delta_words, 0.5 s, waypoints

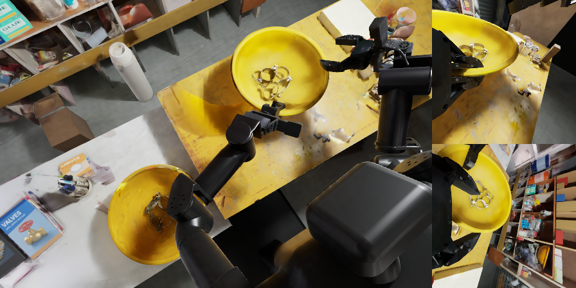R 397 790 565, -64 58 50, 60 -2 80, 103. L 262 923 392, 52 70 49, -14 64 -76, 18. Camera 1153, 0 97 26, 100 0 0

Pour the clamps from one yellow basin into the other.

L right 1 up 27 away 5 tipaway 1 tipright 1 close 18
